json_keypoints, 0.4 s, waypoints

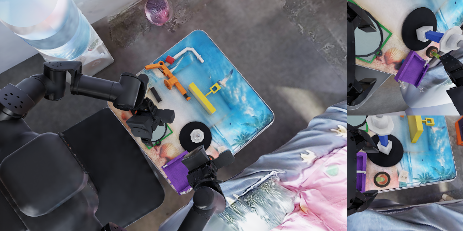R 409 -252 94, 31 8 -95, -11 -99 -12, 87. L 305 -47 60, -12 -63 -76, -79 -41 46, 105. Camera 313 -153 1497, 7 9 -99, 78 -62 0
{"right": {"points": [370.8, -261.2, 207.2, 414.7, -198.7, 100.2, 402.4, -304.5, 87.2]}, "left": {"points": [319.2, 28.7, 152.0, 256.0, -72.8, 88.8, 354.6, -22.2, 31.8]}}

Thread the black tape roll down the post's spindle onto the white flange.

{"right": {"points": [415.1, -269.0, 165.0, 430.6, -217.3, 44.9, 399.9, -321.0, 45.0]}, "left": {"points": [319.1, 28.6, 152.1, 256.0, -72.9, 88.9, 354.5, -22.3, 31.9]}}
